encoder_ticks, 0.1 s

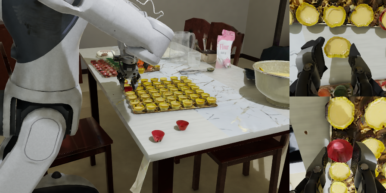R joints -24 -88 -4 -83 -33 1 64, 284 163 37, 3 34 -94, 100 -7 0, 39. L joints -4 -30 26 -84 55 -53 -7, 399 310 78, -2 -34 -94, -100 7 0, 36. Camera -46 -941 450, 32 87 -37, 94 -35 0
1772,1044,1999,1099,1674,2057,2776,39,2004,1703,2347,1092,2673,1443,1963,36

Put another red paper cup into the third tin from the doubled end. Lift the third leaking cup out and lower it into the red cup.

1770,1043,1997,1105,1673,2054,2772,35,2004,1703,2347,1092,2673,1443,1963,33
